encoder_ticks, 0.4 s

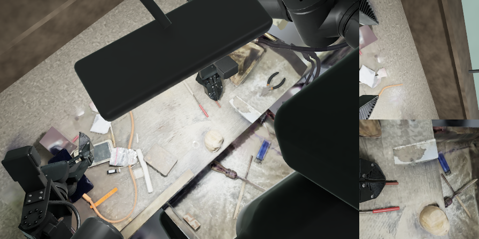R joints -68 -10 111 -31 3 -68 65, 329 -91 20, -48 0 -88, 0 100 0, 4. L joints 21 12 27 -153 -7 71 -48, 377 329 247, 79 -22 -57, -27 -96 -1, 108. Camera 114 169 906, 23 -14 -96, -53 -85 0
1277,1939,3313,1698,2086,1272,2789,4,2290,2185,2360,303,1972,2861,1497,108

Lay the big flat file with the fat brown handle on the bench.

1247,1871,3306,1543,2051,1369,2825,42,2290,2185,2360,303,1972,2861,1497,108
